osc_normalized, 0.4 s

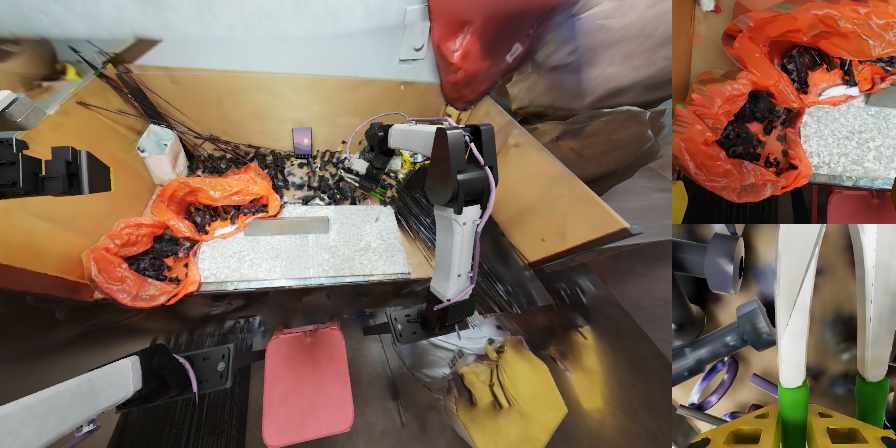R 467 -247 21, 12 10 -99, 81 -58 4, 11. L 274 342 308, 46 0 -89, 1 -100 0, 94. Camera 8 -6 550, 51 -16 -85, -18 -98 8

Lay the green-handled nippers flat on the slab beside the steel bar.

[0.027, 0.084, 0.170, 0.232, -0.049, -0.002, 1.00, 0.000, 0.000, 0.000, 0.000, 0.000, 0.000, -1.00]
